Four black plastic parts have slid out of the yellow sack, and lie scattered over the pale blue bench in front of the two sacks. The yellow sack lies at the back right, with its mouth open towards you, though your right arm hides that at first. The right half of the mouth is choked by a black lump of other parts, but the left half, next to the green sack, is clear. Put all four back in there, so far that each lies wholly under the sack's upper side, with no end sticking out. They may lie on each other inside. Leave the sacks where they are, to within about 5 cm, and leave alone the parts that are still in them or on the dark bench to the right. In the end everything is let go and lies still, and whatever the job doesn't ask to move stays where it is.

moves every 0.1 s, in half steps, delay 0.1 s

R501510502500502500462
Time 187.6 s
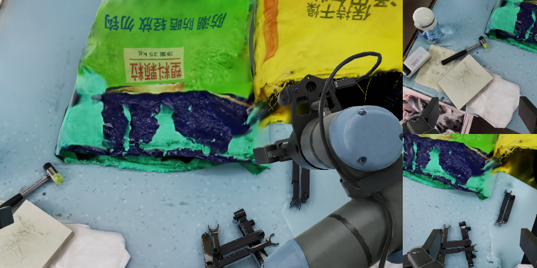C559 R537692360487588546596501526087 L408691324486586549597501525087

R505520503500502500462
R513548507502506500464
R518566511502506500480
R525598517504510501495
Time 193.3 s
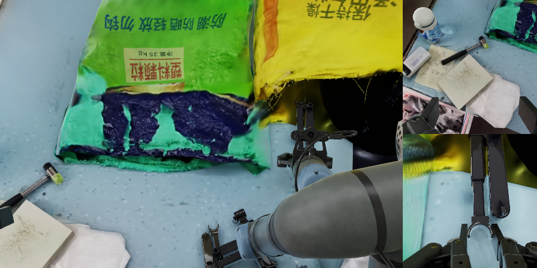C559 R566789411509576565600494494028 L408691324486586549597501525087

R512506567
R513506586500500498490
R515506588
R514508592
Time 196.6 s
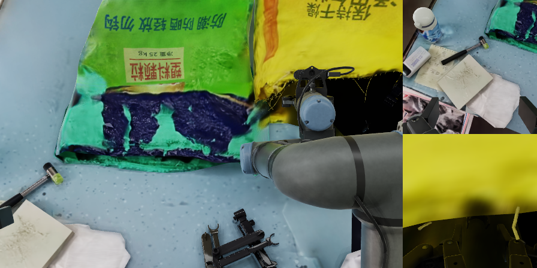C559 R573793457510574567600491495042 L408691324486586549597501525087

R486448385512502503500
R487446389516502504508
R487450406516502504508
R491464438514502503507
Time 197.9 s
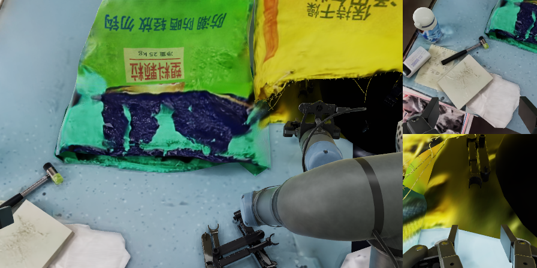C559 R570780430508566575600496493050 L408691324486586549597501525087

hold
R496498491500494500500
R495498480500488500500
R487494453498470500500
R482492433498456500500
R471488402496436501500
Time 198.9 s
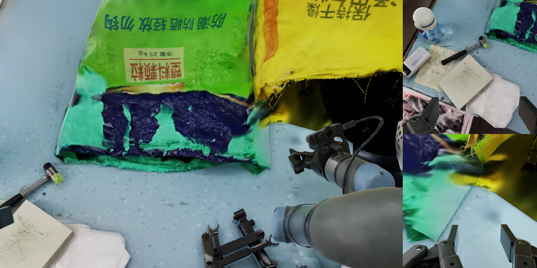C559 R562777405467569564588497548050 L408691324486586549597501525087

R460484364488418491500
R460484366488418489500
R463486371490418489500
R465486380494418490500
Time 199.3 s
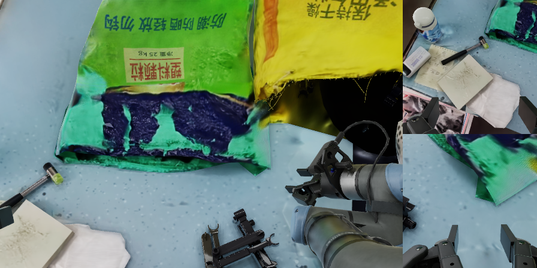C559 R555774381445576534552499586050 L408691324486586549597501525087

R469486387497418495500
R472488398498418500500
R474490407499418504500
R479492427499430506500
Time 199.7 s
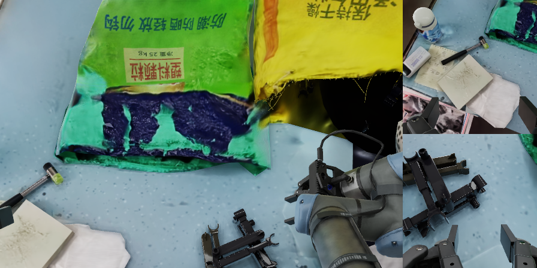C559 R549772360438578501502500600050 L408691324486586549597501525087

R484494440499440506500
R491496463497460505500
R494500474497472503500
R499502489500488502500
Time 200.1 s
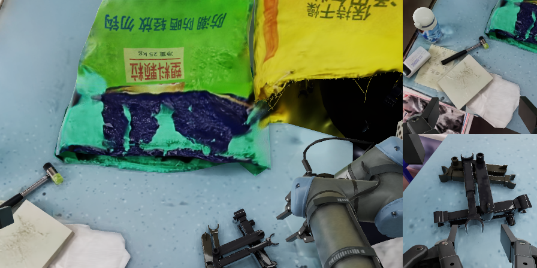C559 R546771350439576479468501595050 L408691324486586549597501525087

R499502496
hold
hold
hold
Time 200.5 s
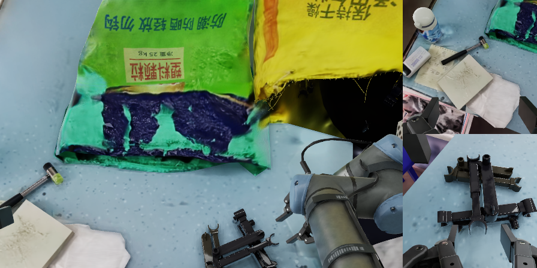C559 R546771350439576476465501594050 L408691324486586549597501525087

R497512497
R493522496
R485542494501500502500
R479554493503500503500
R480556491
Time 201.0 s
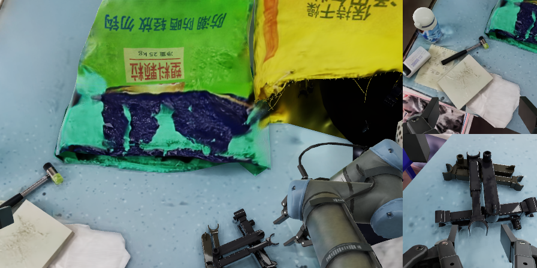C559 R545776349439576477465500594050 L408691324486586549597501525087

R484546492501500502500
R489532495
R491524496
R497512497502500500460
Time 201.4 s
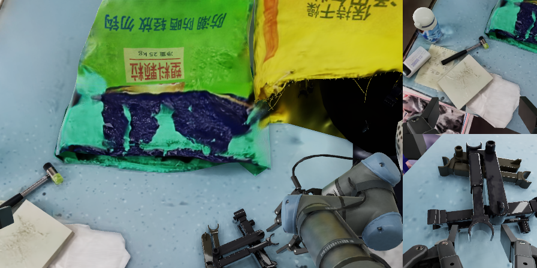C559 R542783348438575478465498594050 L408691324486586549597501525087

R499506498502500500460
R500502500500500500460
R500500500500500500467
R500500500500500500471
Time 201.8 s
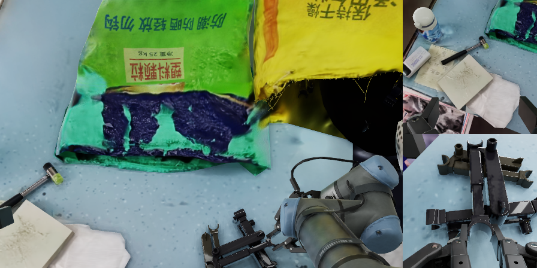C559 R542784347438575479465497593028 L408691324486586549597501525087

R500500500500500500471
R500500500500500500471
hold
R500488500
R501476502
R517452521500518498490
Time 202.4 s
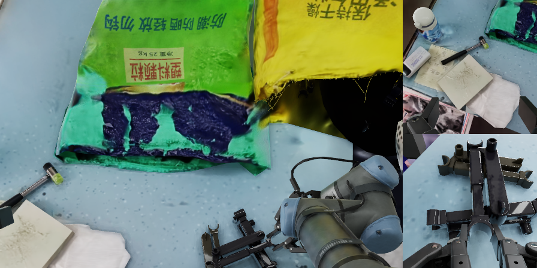C559 R542783347438575479465497593028 L408691324486586549597501525087

R535438542501534494490
R564428574501562490490
R580430593500576485490
R591436606498588485490
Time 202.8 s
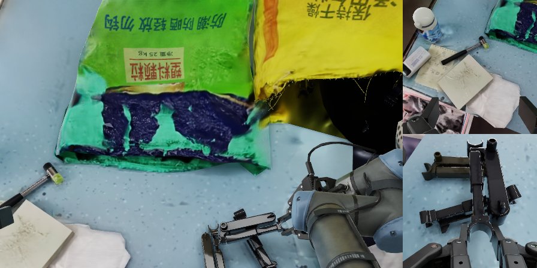C559 R549773356437578494489498599028 L408691324486586549597501525087

R587440605495588486490
R574458606496590493490
R562472605497590497490
R544500604500590502490
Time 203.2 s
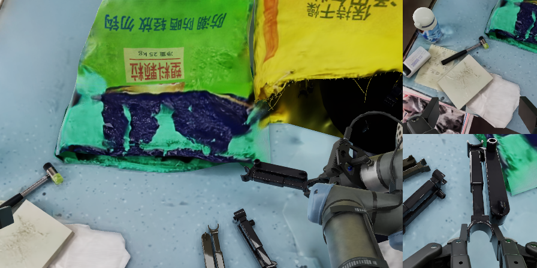C559 R563763375449582525543499590028 L408691324486586549597501525087

R532516603500590506490
R514542600506588510490
R504554598512588511490
R498558590512576509490
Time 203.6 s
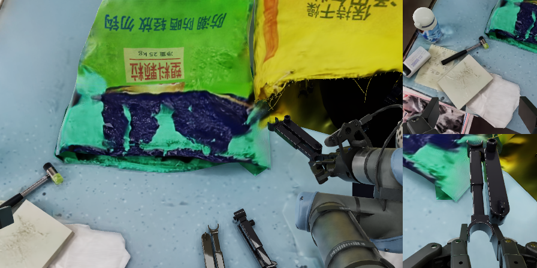C559 R569766394468580551585500553028 L408691324486586549597501525087

R499552584513568507490
R501536562509544504490
R501526546507530504490
R501510519504512501490
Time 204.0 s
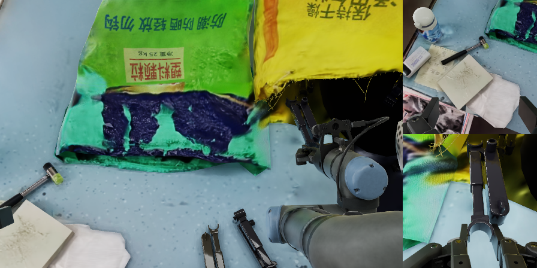C559 R569775407487574566598502518028 L408691324486586549597501525087

R499506510
R500500502
hold
hold
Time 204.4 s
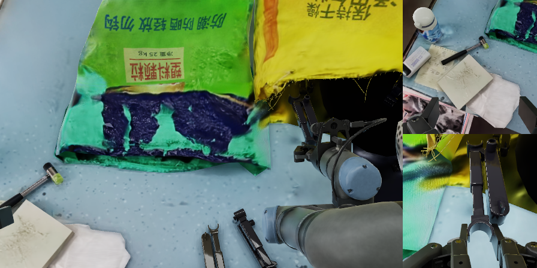C559 R569776409489573567599502514028 L408691324486586549597501525087

R501506511500504500490
R503510521502510500490
R506518549506520501490
R507522568510526502490
R511524587512526503490
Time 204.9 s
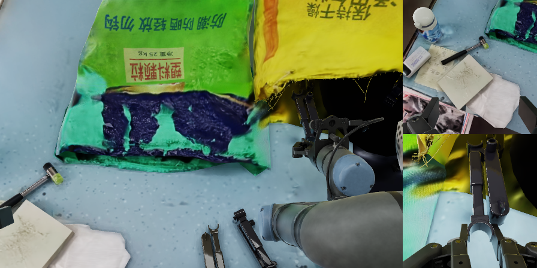C559 R570778415494572569600502506028 L408691324486586549597501525087

R512522590512524501490
R516520593510518501490
R516518593510516501490
R519514594508512500490
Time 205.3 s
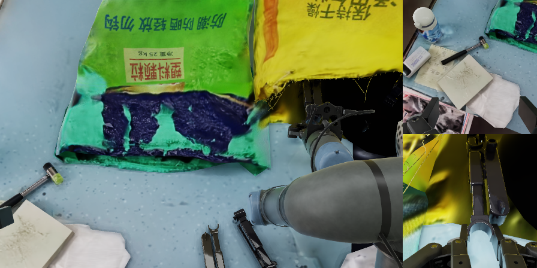C559 R572781431504567574600503493028 L408691324486586549597501525087

R524514593508512500490
R526512591506508500490
R527512589506506500490
R523508578
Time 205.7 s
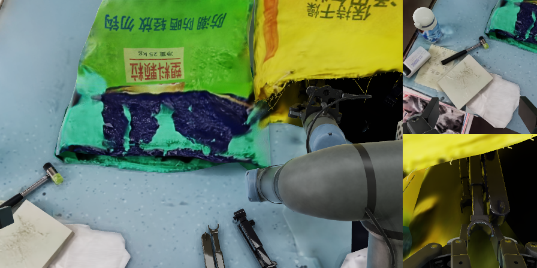C559 R576783448508563577599503487028 L408691324486586549597501525087

R520508567504502499490
R516508550
R513510538
R507508529
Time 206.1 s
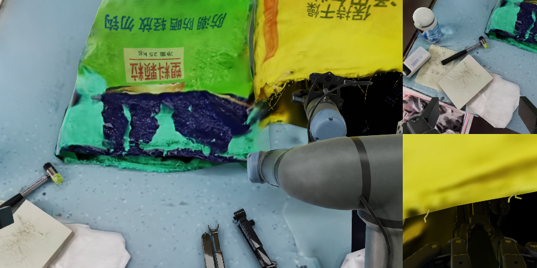C559 R579785459510561579599503485028 L408691324486586549597501525087

R506510524
R503508513
R503506505
hold
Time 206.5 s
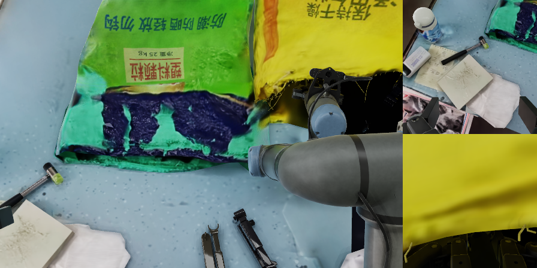C559 R580786463510561579599503485028 L408691324486586549597501525087

hold
R500502500500500500514
R500500500500500500513
R500500500500500500513
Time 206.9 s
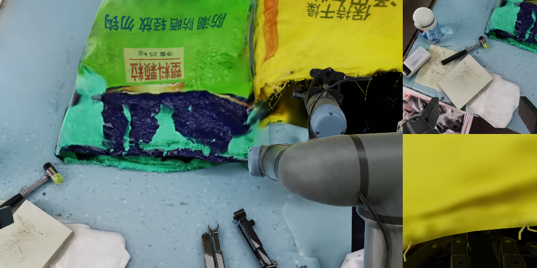C559 R580786463510561579599503485031 L408691324486586549597501525087

R500500500500500500507
R499498489
R497496479
R494490449
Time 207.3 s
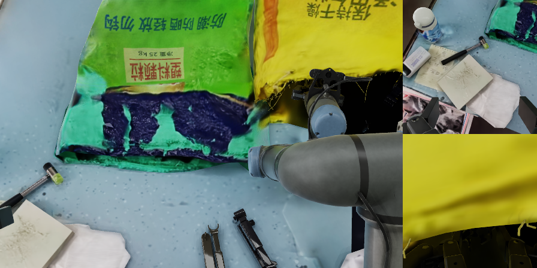C559 R580786462510561579599503485041 L408691324486586549597501525087

R489482429
R483476397
R478474383
R479476387500500498508
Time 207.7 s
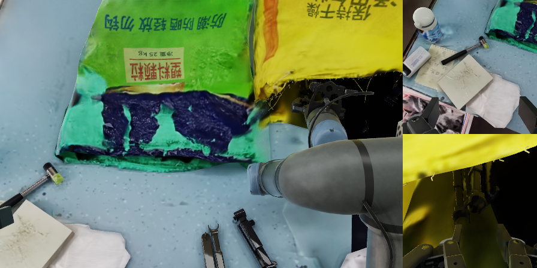C559 R578784448510561579599503485041 L408691324486586549597501525087

R482478402501500496508
R488484435500500498508
R491488454
R496494483
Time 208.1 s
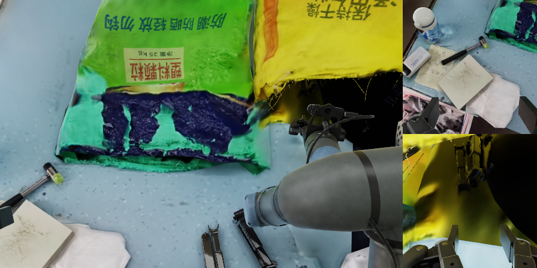C559 R575781431510561579599502485049 L408691324486586549597501525087

R496496493
hold
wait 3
R497498495500506498500
R492498490500512500500
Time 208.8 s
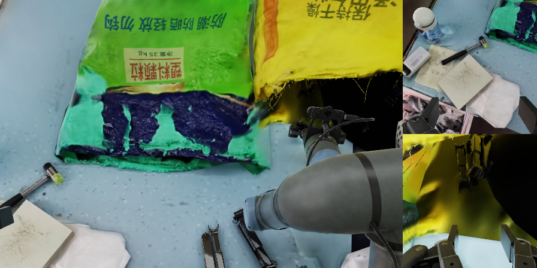C559 R574780430511561579599502485050 L408691324486586549597501525087

R479500476498530500500
R472502466498544501500
R457502450498562500500
R453500441498572500500
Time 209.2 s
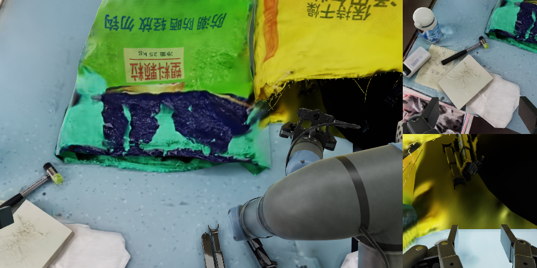C559 R570780426526562574594502465050 L408691324486586549597501525087

R446496435498580501500
R450496438498578501500
R465494458500554502500
R469494461500550502500
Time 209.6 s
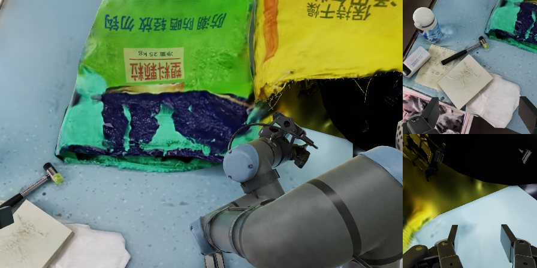C559 R562780415556563553568501427050 L408691324486586549597501525087

R480496472500534502500
R466492463500550502500
R480496472500534500500
R465490460500554502500
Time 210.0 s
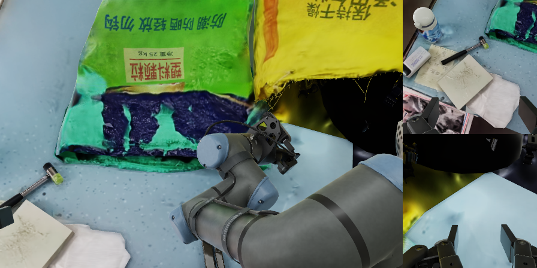C559 R557779409568564536546501411050 L408691324486586549597501525087

R463492449500564502500
R445486439499584504500
R447490433500584502500
R443494432500582502500
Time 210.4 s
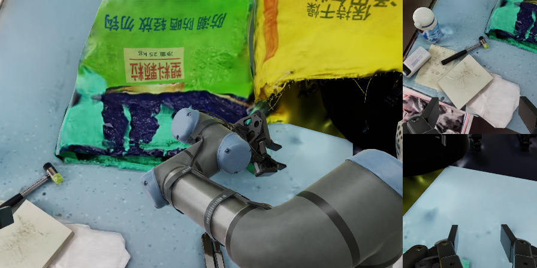C559 R550777399576565505506501400050 L408691324486586549597501525087

R443496432500584502500
R440500429499584504500
R436502428501584504500
R430508425501582502500
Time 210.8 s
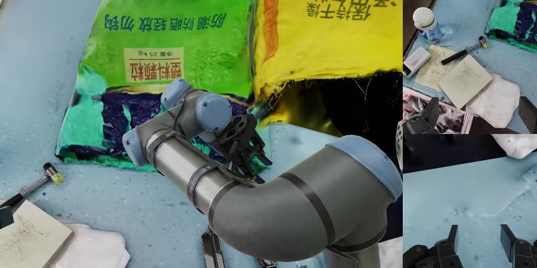C559 R539776387567566467455500411050 L408691324486586549597501525087

R428510426501582502500
R436510436500572502500
R444510444500560502500
R462508462500540500500
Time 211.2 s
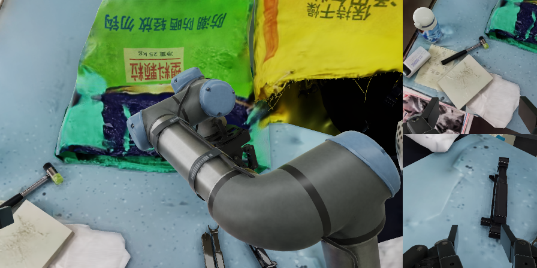C559 R526777374543568440419500442050 L408691324486586549597501525087

R474508473500528500500
R490502489500512500500
R497502495
hold
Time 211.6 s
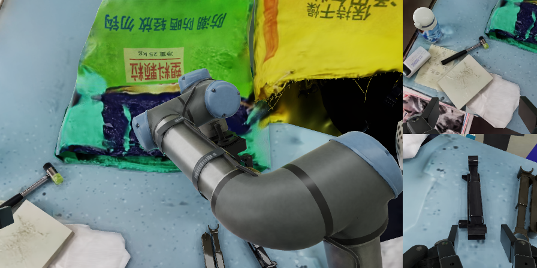C559 R522779370533568434411500455050 L408691324486586549597501525087

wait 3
R503508497
R504518493
R509536488
R510550484
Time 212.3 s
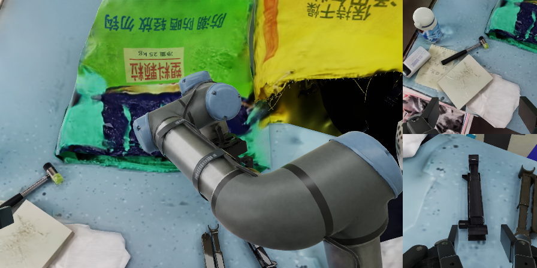C559 R522780369533568434411500455050 L408691324486586549597501525087

R511550482
R510542486
R507530489
R506524491
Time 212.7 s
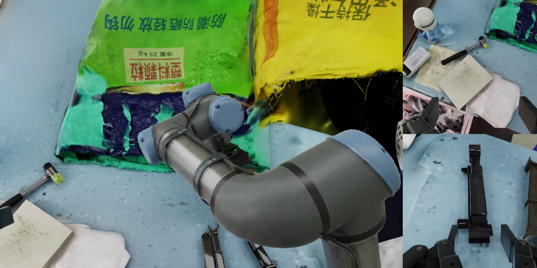C559 R524788367533568434411500455050 L408691324486586549597501525087

R503514495500498500460
R502506499500498500460
R500502500500500500460
R500502500500500500467
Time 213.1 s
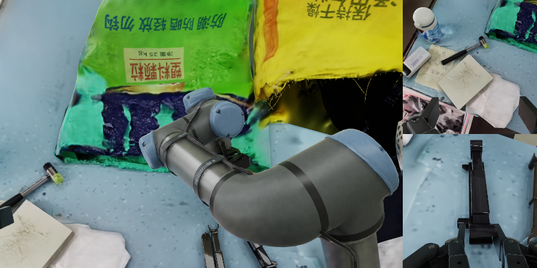C559 R524790366533568435411500454030 L408691324486586549597501525087

R500502500500500500472
R500502500500500500472
R500500500500500500472
R500490500
R500480500
R513466505498482500490
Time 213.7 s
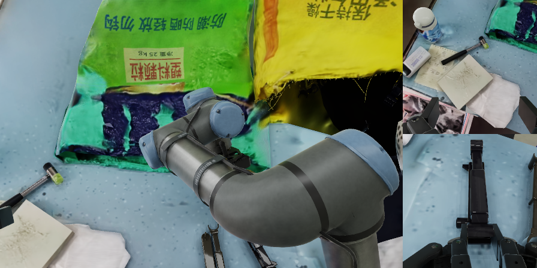C559 R524790366533568435411500455028 L408691324486586549597501525087

R526462513498466501490
R546472522498440501490
R555486528495428503490
R562496530494418500490
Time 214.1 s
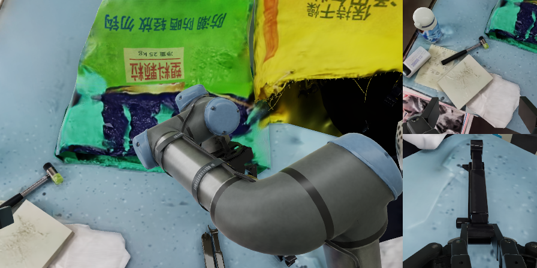C559 R531784369551567447429498430028 L408691324486586549597501525087

R562496532493418502490
R562496532494416500490
R558494533494416500490
R553494534494416499490
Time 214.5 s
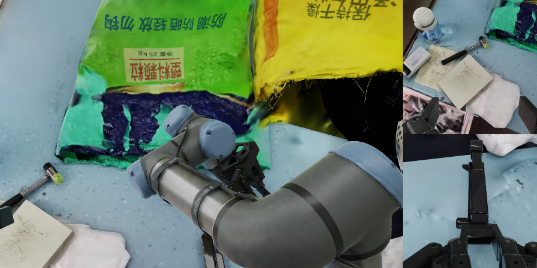C559 R541784374570566472467494406028 L408691324486586549597501525087

R549494533494416499490
R543494534495416497490
R539494533495416495490
R532494535497418495490
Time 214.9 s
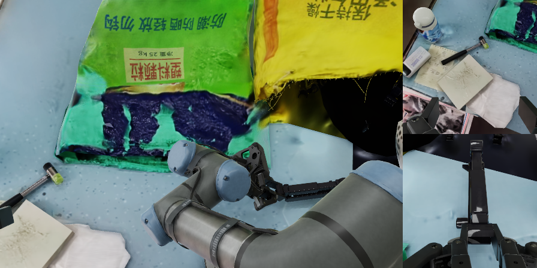C559 R550783380576565509520491402028 L408691324486586549597501525087

R528494534497416495490
R522492535498416493490
R519492532498416491490
R515496531498426493490
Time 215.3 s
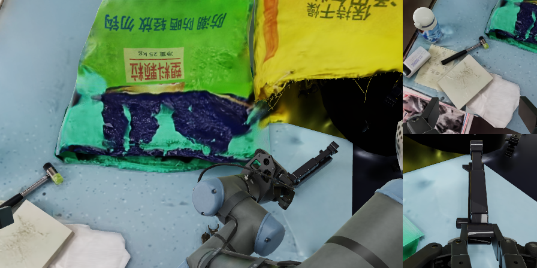C559 R555782387563563546566488426028 L408691324486586549597501525087

R513496520500446494490
R511498521499448496490
R507498514501464496490
R511504546498448493490
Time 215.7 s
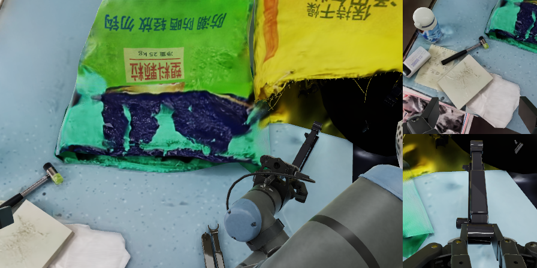C559 R557780391544561566588486454028 L408691324486586549597501525087

R508506572496440493490
R510510598494442490490
R503512594494462492490
R499512568495484495490
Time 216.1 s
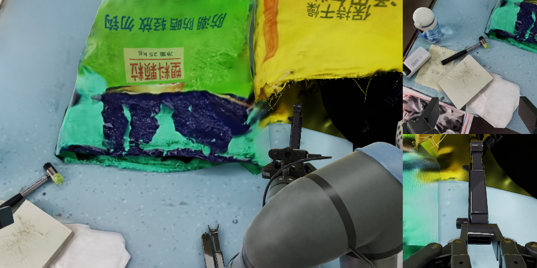C559 R558781404523561575597481486028 L408691324486586549597501525087

R501510546497492497490
R501506519
R500504508
hold
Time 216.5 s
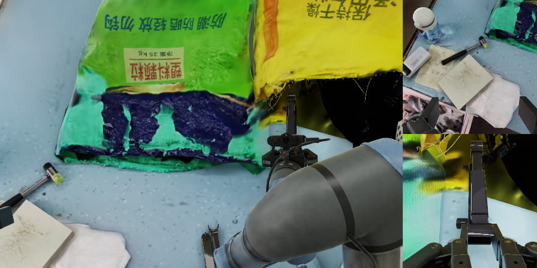C559 R558783411520562576597479491028 L408691324486586549597501525087

hold
R499504510498498500490
R498504522
R499508551495494497490
R499512570495494497490
R499516586493492494490
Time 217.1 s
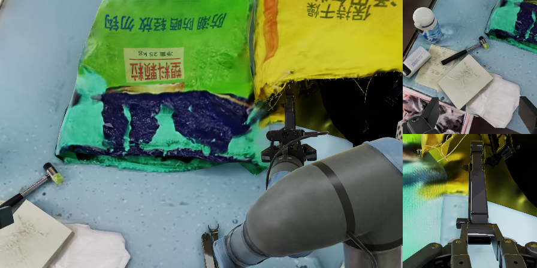C559 R558783417519563575597478493028 L408691324486586549597501525087

R498518590493492494490
R501516593493490494490
R503516594495488495490
R509512593501486496490
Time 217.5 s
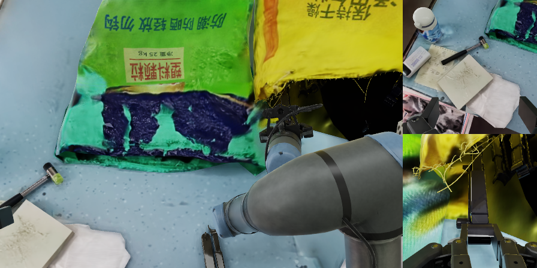C559 R558786433517566573597474500028 L408691324486586549597501525087

R513510594505484495490
R524504591511480499490
R529502588515478500490
R533500574516478502490
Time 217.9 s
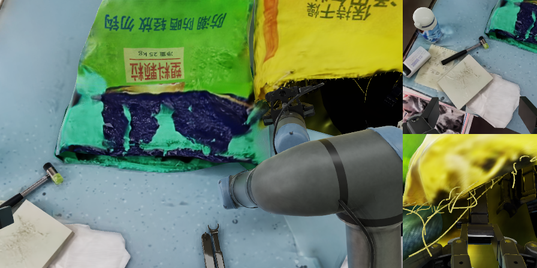C559 R560787450511562577596472509028 L408691324486586549597501525087

R527500565514482502490
R519502548510486501490
R512504540508490502490
R505508528504496501490
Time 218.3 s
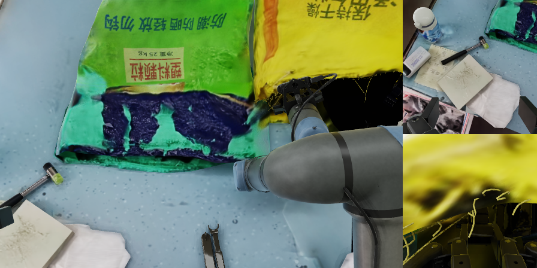C559 R565787461501556583594472517028 L408691324486586549597501525087

R504508526
R500506515
R499504506
hold
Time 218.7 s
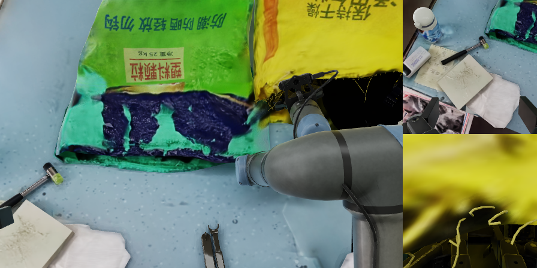C559 R565788465500555584594472518028 L408691324486586549597501525087

hold
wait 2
R500500500500500500514
R500500500500500500513
R500500500500500500513
